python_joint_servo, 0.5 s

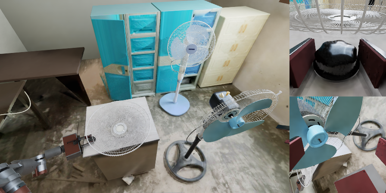R joints 62 -28 -56 -97 94 57 29, 387 -642 312, 67 30 -68, -44 -59 -68, 84. L joints -111 -75 132 -4 25 -79 -28, 529 375 17, 50 -84 -21, -86 -51 0, 48. Torso joints 72. Base. Camera 62 3 886, 71 0 -70, 0 -100 0
right.servo_j([1.080, -0.484, -0.970, -1.694, 1.644, 1.001, 0.505])
right.gripper.move(0.084)
left.servo_j([-1.942, -1.301, 2.303, -0.067, 0.440, -1.375, -0.488])
left.gripper.move(0.048)
torso.move(0.072)
base.move(0.000, 0.000, 0.000)

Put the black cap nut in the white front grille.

left.servo_j([-1.942, -1.301, 2.323, -0.067, 0.415, -1.378, -0.481])
left.gripper.move(0.006)
